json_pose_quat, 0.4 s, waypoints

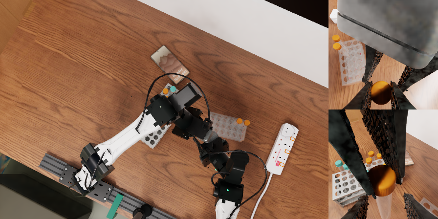R 334 -64 229, 47 80 -38, 86 -51 -2, 37. L 336 -57 273, -5 -69 -73, -100 5 2, 20. Camera 159 -11 1470, 16 8 -98, 44 -90 0
{"right": {"position": [0.334, -0.064, 0.229], "rotation": [0.283, -0.723, -0.407, -0.482], "gripper": 0.037}, "left": {"position": [0.336, -0.057, 0.273], "rotation": [0.275, 0.642, -0.671, 0.248], "gripper": 0.020}}

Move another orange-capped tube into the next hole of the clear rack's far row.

{"right": {"position": [0.333, -0.063, 0.231], "rotation": [0.284, -0.721, -0.407, -0.483], "gripper": 0.038}, "left": {"position": [0.336, -0.057, 0.272], "rotation": [0.271, 0.642, -0.673, 0.247], "gripper": 0.016}}
